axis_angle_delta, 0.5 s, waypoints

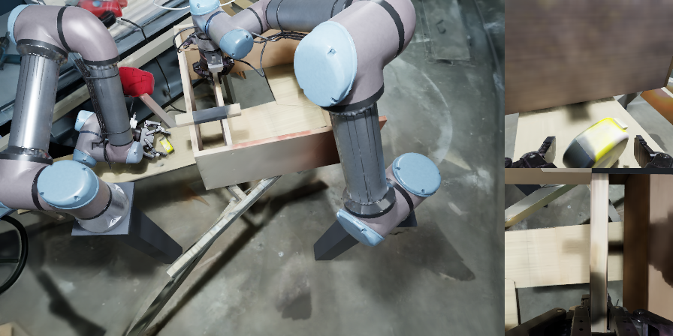R 428 88 247, 0 0 -100, -18 98 0, 19. L 306 294 15, -7 -86 -50, -100 8 1, 87. Camera -289 -13 1149, 40 -1 -92, -3 -100 0

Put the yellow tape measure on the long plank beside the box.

right position: 0.5 0.4 0.1; rotation: -0.60 -0.80 -0.03 0.7; gripper: 0.0
left position: 0.0 0.0 0.0; rotation: 0.63 0.28 0.73 0.1; gripper: 8.7
